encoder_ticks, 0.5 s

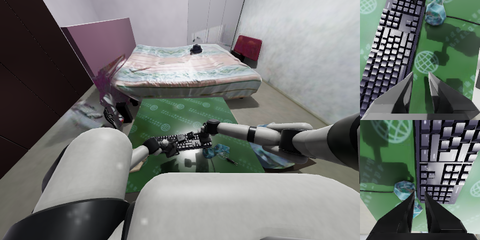R joints -36 28 -66 -88 -28 42 -62, 473 -87 66, -1 1 -100, 99 13 -1, 21. L joints 3 49 -32 -123 -6 40 -40, 406 86 67, 18 -50 -85, -94 -35 0, 34. Torso joints 398. Base. Camera 63 57 695, 71 1 -71, 1 -100 -1
1636,2365,1297,1045,1734,2525,1343,21,2086,2611,1680,644,1977,2507,1592,34,398,0,0,2048

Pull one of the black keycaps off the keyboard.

1636,2365,1297,1045,1734,2525,1343,21,2086,2611,1680,644,1977,2507,1592,35,398,23,7,2046
